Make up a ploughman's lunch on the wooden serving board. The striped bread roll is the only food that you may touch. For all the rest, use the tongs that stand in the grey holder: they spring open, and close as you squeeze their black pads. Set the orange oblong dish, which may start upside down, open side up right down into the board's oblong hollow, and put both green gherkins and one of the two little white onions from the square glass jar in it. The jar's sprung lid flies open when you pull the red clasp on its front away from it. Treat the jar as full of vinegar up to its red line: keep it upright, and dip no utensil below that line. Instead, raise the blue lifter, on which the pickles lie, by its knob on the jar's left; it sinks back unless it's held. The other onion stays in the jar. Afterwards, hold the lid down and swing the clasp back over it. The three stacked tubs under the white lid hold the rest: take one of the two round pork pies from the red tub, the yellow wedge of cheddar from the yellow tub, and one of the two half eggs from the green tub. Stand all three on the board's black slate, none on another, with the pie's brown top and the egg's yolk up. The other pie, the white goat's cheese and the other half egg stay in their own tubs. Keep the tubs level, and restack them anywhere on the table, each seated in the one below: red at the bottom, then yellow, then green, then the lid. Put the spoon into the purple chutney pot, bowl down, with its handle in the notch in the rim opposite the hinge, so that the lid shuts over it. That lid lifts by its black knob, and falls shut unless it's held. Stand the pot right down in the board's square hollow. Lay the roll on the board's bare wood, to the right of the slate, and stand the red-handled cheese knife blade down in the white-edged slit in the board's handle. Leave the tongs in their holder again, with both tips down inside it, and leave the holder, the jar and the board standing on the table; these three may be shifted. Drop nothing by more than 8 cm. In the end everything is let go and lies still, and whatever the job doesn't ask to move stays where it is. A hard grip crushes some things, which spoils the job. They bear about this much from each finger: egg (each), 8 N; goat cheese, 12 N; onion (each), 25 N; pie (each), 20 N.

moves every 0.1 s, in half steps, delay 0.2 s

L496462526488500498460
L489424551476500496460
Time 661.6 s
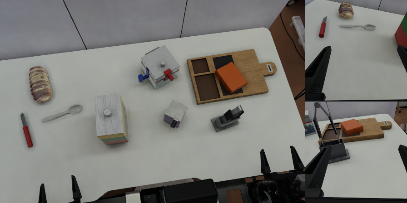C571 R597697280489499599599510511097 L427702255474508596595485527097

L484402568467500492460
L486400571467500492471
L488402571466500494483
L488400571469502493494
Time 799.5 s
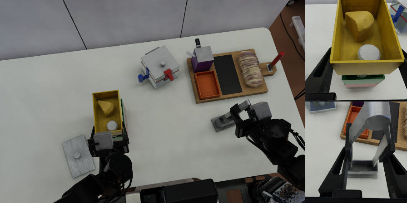C571 R567691311469548582593500536046 L467687295487534593599500514082

L570512528497510504490
L572514529498510502490
L570512528498510502490
R471496505500488500500 L565526525497510504490
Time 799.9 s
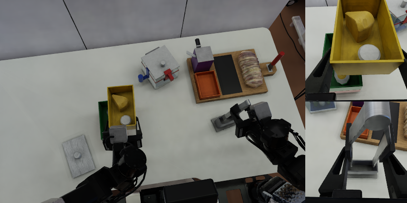C571 R567691311469548582593500536046 L478687300492534594600499509082

R441492510500478500500 L565540525497510504490
R431494514498474498500 L557544522497510504490
R427502514497472495500 L548558518497508504490
R422504515497472495500 L538570515498506502490
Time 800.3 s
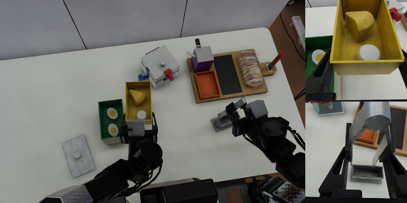C571 R561688312462547580590501543046 L490690305498534594600499503082

R427504514496474497500 L531574511497506504490
R427506514495474495500 L525580508497506506490
R424506515495474495500 L523582506497504506490
R426506516497474495500 L521578506495504505490
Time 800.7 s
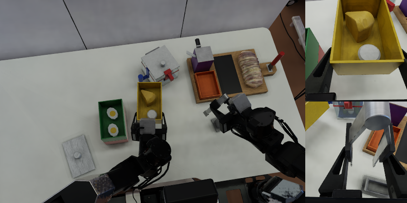C571 R548686314449547572581500558046 L498701309501533594600498499082

R426512516497474495500 L516576503495504505490
R422514515495472495500 L508572501
R429514514495474495500 L504564501
R429518514497476495500 L500550498497502506490
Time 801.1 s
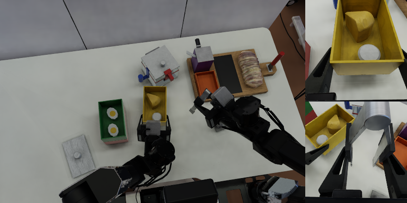C571 R535685317438548562570499571046 L501713310503534594600498498082

R424522515497474495500 L498532498
R429522514497474495500 L498522500
R428524516495474495500 L498516500
R431524514495476495500 L498512500
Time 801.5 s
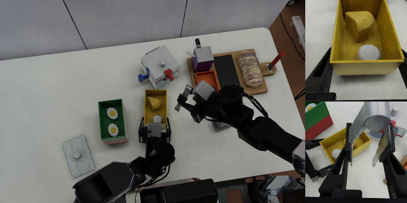C571 R521685319429549550557498582046 L502720310503534594600499497082

R435524513497478495500 L498508498
R456524509497484495500 L498508498
R466528506497488495500 L498510500
R471528505497490495500 L498508500
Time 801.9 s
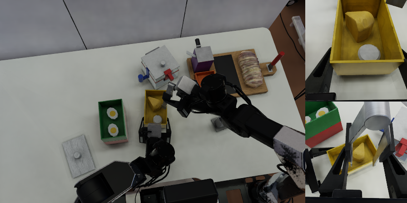C571 R510686321423550539544498590046 L502721310503534594600499497082

R471524505496490497500 L498508500
R475524504496490497500 L498506498
R481522503498492498500 L498504498
R484520501498494498500
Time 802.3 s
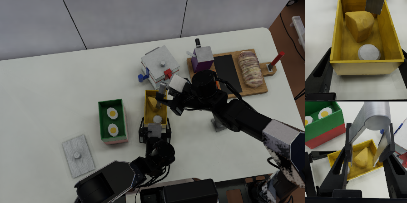C571 R505689322421551534538498592046 L502721310503534594600499497082

R484516501498494498500
R484514501500494498500
R486516502498494498500
R490514500
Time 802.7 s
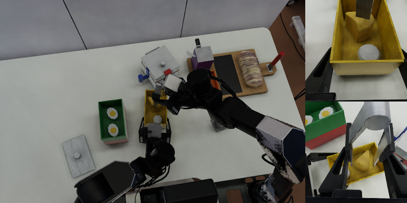C571 R502691323420552531535498594046 L502721310503534594600499497082

R494510499
R498508500
R498504500
R498504498
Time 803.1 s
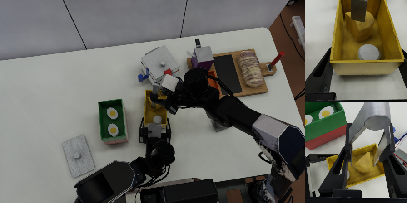C571 R501692323420553529534498594046 L502721310503534594600499497082

R500504498
R500506498
R500504500
hold
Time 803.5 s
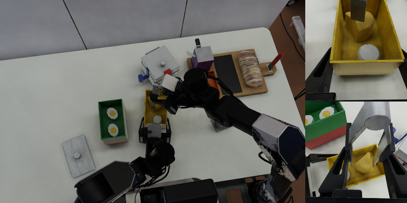C571 R500692323420553529533498594046 L502721310503534594600499497082

hold
hold
hold
R504524499502502502500
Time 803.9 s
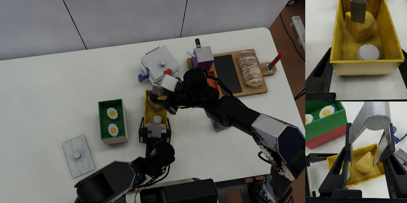C571 R500693323420553529533499594046 L502721310503534594600499497082

R507550497501506504500
R509572495
R507574497
R502554498
R502536498
